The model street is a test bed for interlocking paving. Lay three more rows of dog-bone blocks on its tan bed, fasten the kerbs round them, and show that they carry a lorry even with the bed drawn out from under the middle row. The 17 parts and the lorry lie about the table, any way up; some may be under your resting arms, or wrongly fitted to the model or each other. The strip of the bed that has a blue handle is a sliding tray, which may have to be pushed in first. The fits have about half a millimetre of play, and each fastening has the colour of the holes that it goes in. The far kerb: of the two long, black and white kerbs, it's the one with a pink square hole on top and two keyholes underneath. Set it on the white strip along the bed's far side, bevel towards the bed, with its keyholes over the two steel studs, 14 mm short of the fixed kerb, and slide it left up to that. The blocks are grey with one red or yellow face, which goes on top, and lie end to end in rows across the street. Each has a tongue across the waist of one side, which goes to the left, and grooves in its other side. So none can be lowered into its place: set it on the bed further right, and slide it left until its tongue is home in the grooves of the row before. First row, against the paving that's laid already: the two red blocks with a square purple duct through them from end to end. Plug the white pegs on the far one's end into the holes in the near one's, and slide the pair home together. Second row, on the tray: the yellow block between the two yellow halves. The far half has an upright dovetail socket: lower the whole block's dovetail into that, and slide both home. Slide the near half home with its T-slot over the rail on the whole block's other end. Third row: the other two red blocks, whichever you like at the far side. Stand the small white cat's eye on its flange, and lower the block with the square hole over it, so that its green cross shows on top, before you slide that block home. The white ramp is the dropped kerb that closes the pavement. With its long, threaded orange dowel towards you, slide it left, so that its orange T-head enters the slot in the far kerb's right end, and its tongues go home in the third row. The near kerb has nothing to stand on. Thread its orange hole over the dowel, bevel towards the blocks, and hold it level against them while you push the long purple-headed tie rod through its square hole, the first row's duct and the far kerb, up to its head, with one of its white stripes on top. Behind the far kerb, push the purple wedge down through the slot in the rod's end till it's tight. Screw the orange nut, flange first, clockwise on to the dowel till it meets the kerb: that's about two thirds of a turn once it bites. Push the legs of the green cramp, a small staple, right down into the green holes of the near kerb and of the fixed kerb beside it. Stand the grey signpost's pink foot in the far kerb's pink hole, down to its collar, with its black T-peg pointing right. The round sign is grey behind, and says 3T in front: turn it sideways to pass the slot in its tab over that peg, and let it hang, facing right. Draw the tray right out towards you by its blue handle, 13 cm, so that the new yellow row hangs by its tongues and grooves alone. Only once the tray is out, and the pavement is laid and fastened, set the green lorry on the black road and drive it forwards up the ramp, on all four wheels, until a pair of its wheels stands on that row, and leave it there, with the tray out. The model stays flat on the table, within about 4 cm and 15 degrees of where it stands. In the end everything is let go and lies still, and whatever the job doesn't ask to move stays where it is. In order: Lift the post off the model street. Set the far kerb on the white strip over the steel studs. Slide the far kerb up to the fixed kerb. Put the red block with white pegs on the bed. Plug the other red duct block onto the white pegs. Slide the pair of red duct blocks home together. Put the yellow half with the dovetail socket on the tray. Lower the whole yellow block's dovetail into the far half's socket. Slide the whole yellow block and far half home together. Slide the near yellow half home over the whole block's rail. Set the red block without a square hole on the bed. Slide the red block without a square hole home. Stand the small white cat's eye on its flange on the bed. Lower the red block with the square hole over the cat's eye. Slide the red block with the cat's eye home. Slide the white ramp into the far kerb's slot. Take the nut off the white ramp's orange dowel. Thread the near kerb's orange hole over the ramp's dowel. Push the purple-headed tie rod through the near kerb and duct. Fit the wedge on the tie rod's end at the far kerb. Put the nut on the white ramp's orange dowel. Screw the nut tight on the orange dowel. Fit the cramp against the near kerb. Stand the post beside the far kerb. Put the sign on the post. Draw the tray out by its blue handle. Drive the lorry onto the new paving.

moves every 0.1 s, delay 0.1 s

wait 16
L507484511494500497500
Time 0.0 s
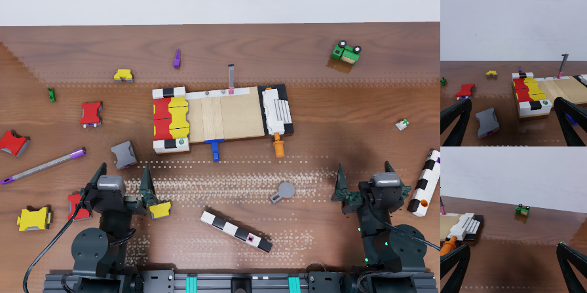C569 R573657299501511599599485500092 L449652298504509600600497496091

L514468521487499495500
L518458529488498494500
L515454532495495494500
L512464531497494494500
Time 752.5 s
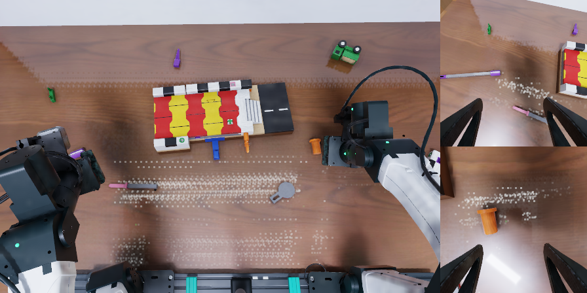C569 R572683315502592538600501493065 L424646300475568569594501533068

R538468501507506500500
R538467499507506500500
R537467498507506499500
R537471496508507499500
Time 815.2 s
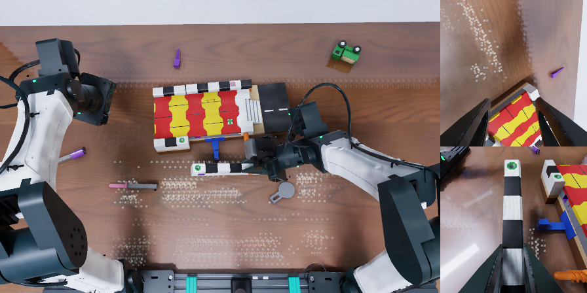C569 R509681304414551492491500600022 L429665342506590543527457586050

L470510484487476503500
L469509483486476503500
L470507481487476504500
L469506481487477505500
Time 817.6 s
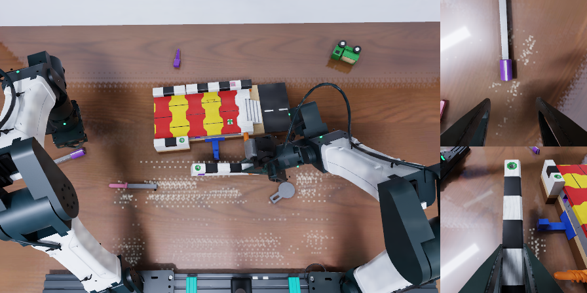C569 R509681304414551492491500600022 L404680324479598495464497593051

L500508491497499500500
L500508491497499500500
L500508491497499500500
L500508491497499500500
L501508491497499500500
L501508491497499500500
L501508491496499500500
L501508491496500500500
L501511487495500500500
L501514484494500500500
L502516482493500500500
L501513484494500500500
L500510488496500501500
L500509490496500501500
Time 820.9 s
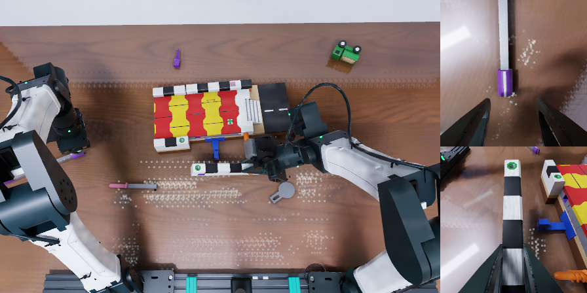C569 R509681304414551492491500600022 L401689323478597494462497592051

L498516488496501499500
L499516488496501499500
L498516489496501499500
L498518488496501499500
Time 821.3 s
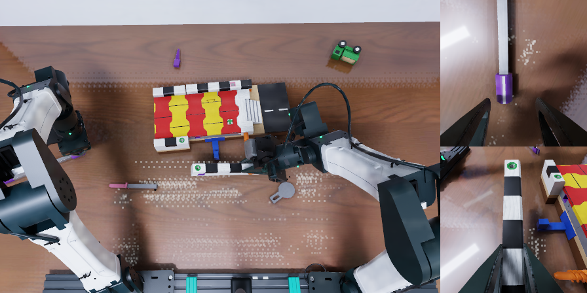C569 R509681304414551492491500600022 L401692323478597494461497592051

L499516488495501499500
L500513488495501499500
L500510489496502499500
L500509489496502499500
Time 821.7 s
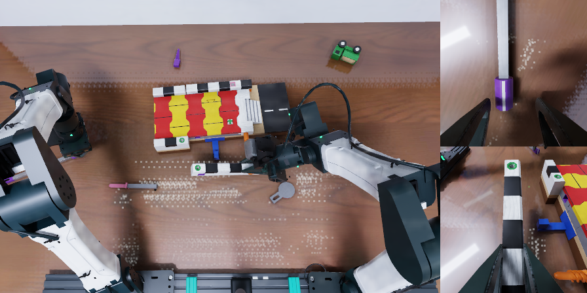C569 R509681304414551492491500600022 L400694322478597493461497592051

L500508489496502499500
L500508489496501499500
L500508489496501499500
L500508490496501499500
L500508490496501499500
L500508490497501499500
L500508490497501499500
L500508489496501499500
L500508489496501499500
L500508490496501499500
L501511485495501499500
L501514482494502498500
L501516479493502498500
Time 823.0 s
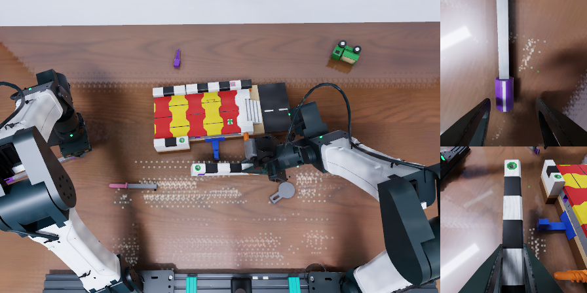C569 R509681304414551492491500600022 L401694322478597493461498592051

L500513483494502498500
L500511487495502499500
L501509488496502499500
L501509489496501499500
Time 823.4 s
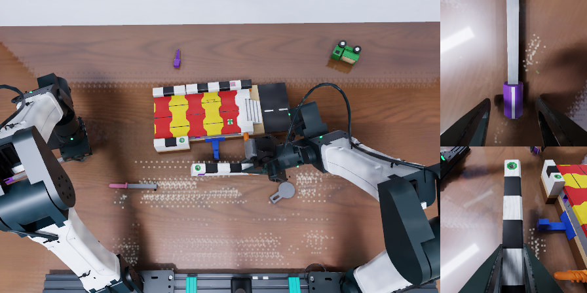C569 R509681304414551492491500600022 L401696320479597491462501592051

L501509489496501499500
L501504495498501500500
L501500501500501500500
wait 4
L501500500500501500460
L501501500500501500460
L500501500500501500471
L500501500500500500482
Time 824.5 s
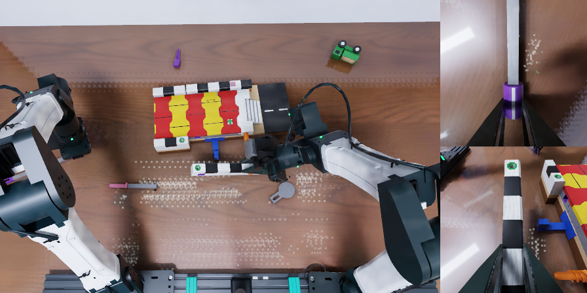C569 R509681304414551492491500600022 L401696320479597490462501592019

L500501500500500500483
L500501500500501500483
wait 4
R499502506 L500489499
R499503512 L500480498
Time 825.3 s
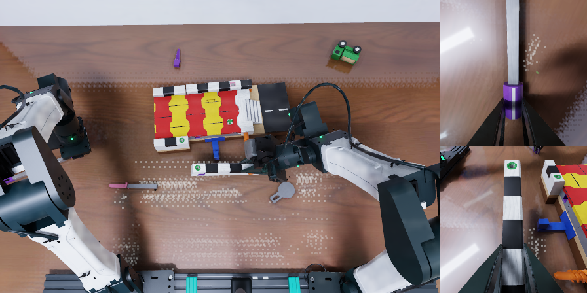C569 R509682304414551492491501600022 L401696320479597491462500592018

R498502514 L500476500
R498496517 L499473503
R498493516 L499471504503500501490
R499494514 L498470504504500502490
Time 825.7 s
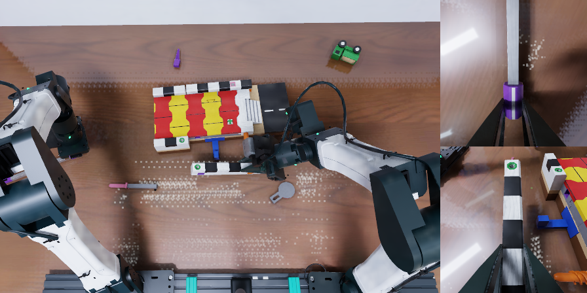C569 R509684306415552491491503600022 L401693319480597487462504593019

R500494513 L498471505504500502490
R500494512 L498473503504500502490
R500494512 L498475503504500502490
R499494514 L499478502504500502490
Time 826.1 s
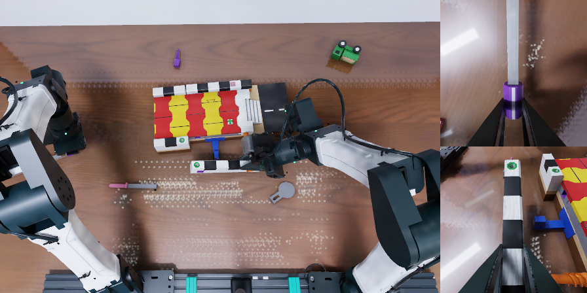C569 R508684307415552491490502600022 L401689319480597487462504593019

R499494516 L499481503504500502490
R499494516 L499483502504500502490
R500493513 L499483502503500502490
R501493511 L499484501503500502490
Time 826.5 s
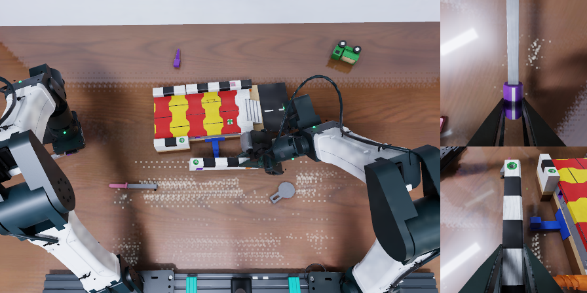C569 R508684309415552490490502599022 L401688320480597488462504593019

R501493510 L498484502503500502490
R501494510 L498484502503499502490
R501494510 L498484502503500502490
R501494510 L499485501503500502490
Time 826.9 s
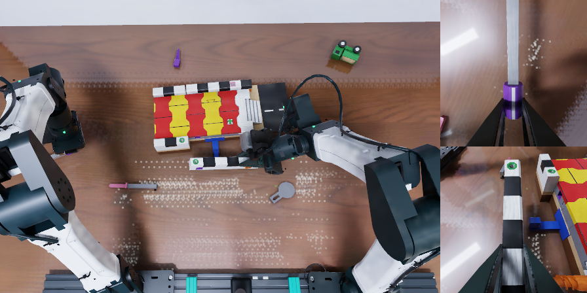C569 R508684309415552490490502599022 L401687320480597488462504593019

R501493510 L499486501503500502490
R501493510 L499486501503499502490
R501493510 L499486501503499502490
R501493510 L498486501503499502490
R501493510 L499486501503500502490
R502494508 L499486501503500502490
R501497504 L499486501503499502490
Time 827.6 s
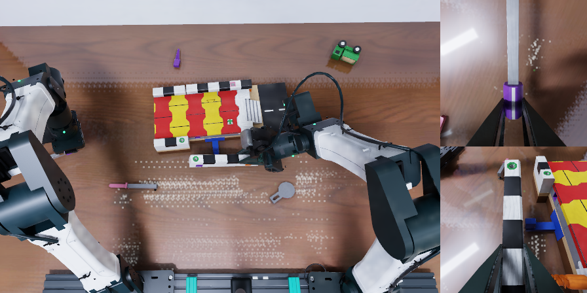C569 R508683311415552491490501600022 L401687320480597488462504593019

L499486501503499502490
L498486501503499502490
L498486501503500502490
R499499503 L499486501503500502490
R499499506 L499486501503500502490
R499499507 L499486501503499502490
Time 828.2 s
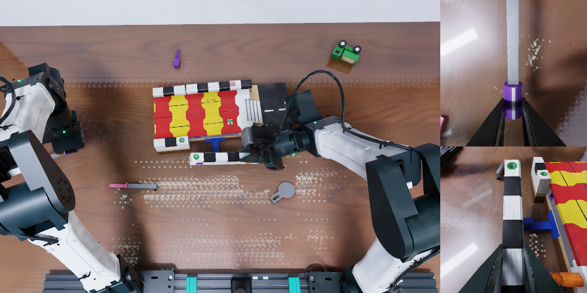C569 R508683312415552492491500600022 L401687320480597488462504593019

R500499507 L498486500503499502490
R500498507 L499486501503499502490
R499498508 L499486501503500502490
R499498508 L499486501503500502490
